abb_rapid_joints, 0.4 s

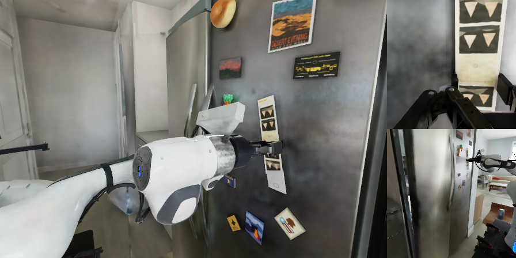R joints 66 -77 -82 -113 -53 176 144, 606 -416 1296, 100 4 -2, 4 -98 20, 52. Camera 187 -719 1416, 51 84 -16, 85 -52 1
MoveAbsJ [66.2,-77.2,-82.4,-113.4,-53.0,176.3,143.6], vmax, fine, tool0;
g_MoveTo 52.1;

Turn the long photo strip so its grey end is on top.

MoveAbsJ [66.1,-82.7,-80.7,-113.2,-65.3,173.5,118.4], vmax, fine, tool0;
g_MoveTo 12.1;
